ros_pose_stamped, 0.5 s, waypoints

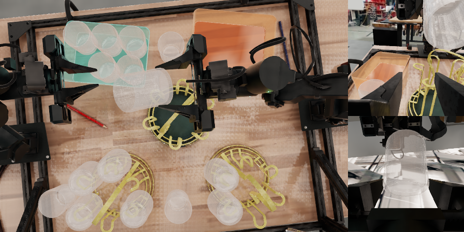R 78 19 329, 3 99 16, -100 3 6, 71. L 126 172 262, 1 -99 -10, -100 -2 2, 29. Camera 0 9 799, 4 -1 -100, -11 -99 1
right_pose: {position: {x: 0.0778, y: 0.0195, z: 0.3292}, orientation: {x: -0.436, y: 0.479, z: 0.545, w: 0.532}}
right_gripper: {position: 0.0711}
left_pose: {position: {x: 0.1259, y: 0.1716, z: 0.2617}, orientation: {x: 0.534, y: -0.515, z: 0.472, w: 0.477}}
left_gripper: {position: 0.0294}

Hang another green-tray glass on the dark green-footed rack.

right_pose: {position: {x: 0.0630, y: 0.0425, z: 0.3017}, orientation: {x: -0.531, y: 0.598, z: 0.462, w: 0.383}}
right_gripper: {position: 0.0572}
left_pose: {position: {x: 0.2123, y: 0.2160, z: 0.1739}, orientation: {x: 0.668, y: -0.621, z: 0.290, w: 0.292}}
left_gripper: {position: 0.0305}
